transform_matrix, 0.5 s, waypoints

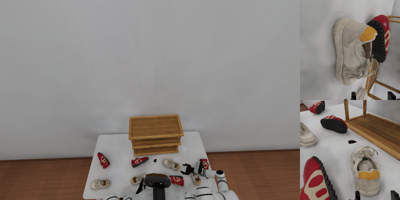R 286 -278 55, 40 68 -62, 86 -50 0, 61. L 192 79 94, 77 -44 -46, 54 7 84, 62. Camera -85 46 1366, 70 -4 -72, -6 -100 -1
right matrix: 0.314 0.863 0.395 0.286 0.532 -0.505 0.680 -0.278 0.786 -0.003 -0.618 0.055; gripper: 0.061
left matrix: 0.336 0.538 0.773 0.192 0.895 0.072 -0.439 0.079 -0.292 0.840 -0.457 0.094; gripper: 0.062

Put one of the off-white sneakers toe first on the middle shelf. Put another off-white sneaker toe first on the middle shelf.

right matrix: 0.314 0.863 0.396 0.285 0.533 -0.505 0.679 -0.278 0.786 -0.003 -0.619 0.055; gripper: 0.062
left matrix: 0.727 0.097 0.680 0.175 0.654 -0.402 -0.641 0.130 0.211 0.911 -0.355 0.134
